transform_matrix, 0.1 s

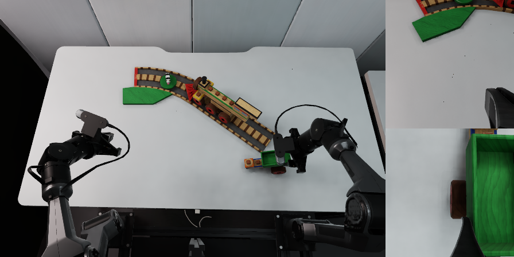R 235 -274 104, -4 16 -99, 100 4 -4, 52. L 256 299 217, 56 -21 -80, -36 -93 -1, 0. Camera -5 37 954, 37 1 -93, 2 -100 0
right matrix: -0.033 0.999 -0.041 0.235 0.987 0.040 0.157 -0.274 0.158 -0.036 -0.987 0.104; gripper: 0.052
left matrix: 0.744 -0.357 0.565 0.256 -0.292 -0.934 -0.205 0.299 0.601 -0.012 -0.799 0.217; gripper: 0.000

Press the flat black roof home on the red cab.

right matrix: 0.040 0.999 0.013 0.245 0.985 -0.041 0.167 -0.274 0.168 0.006 -0.986 0.126; gripper: 0.036
left matrix: 0.653 -0.556 0.515 0.323 -0.438 -0.831 -0.342 0.256 0.618 -0.002 -0.786 0.247
